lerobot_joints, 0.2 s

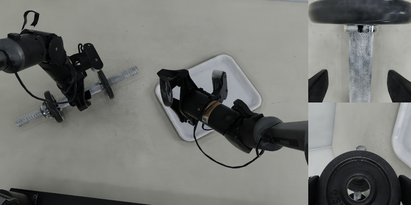R joints 33 104 -30 -23 -47 104, 312 -25 109, 57 71 -42, -32 -28 -91, 94. L joints -14 103 -56 -6 44 49, 304 209 57, 4 -9 -100, -84 -54 1, 69. Camera 14 -17 708, 39 4 -92, 9 -100 0
{"right_j1.pos": 33.1, "right_j2.pos": 103.6, "right_j3.pos": -30.4, "right_j4.pos": -22.8, "right_j5.pos": -46.6, "right_j6.pos": 103.6, "right_grip.pos": 94, "left_j1.pos": -14.5, "left_j2.pos": 102.9, "left_j3.pos": -55.8, "left_j4.pos": -6.3, "left_j5.pos": 43.5, "left_j6.pos": 48.5, "left_grip.pos": 69}

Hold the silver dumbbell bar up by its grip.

{"right_j1.pos": 33.0, "right_j2.pos": 102.0, "right_j3.pos": -30.5, "right_j4.pos": -22.9, "right_j5.pos": -49.5, "right_j6.pos": 103.2, "right_grip.pos": 52, "left_j1.pos": -14.9, "left_j2.pos": 104.2, "left_j3.pos": -54.6, "left_j4.pos": -6.5, "left_j5.pos": 41.2, "left_j6.pos": 48.3, "left_grip.pos": 70}
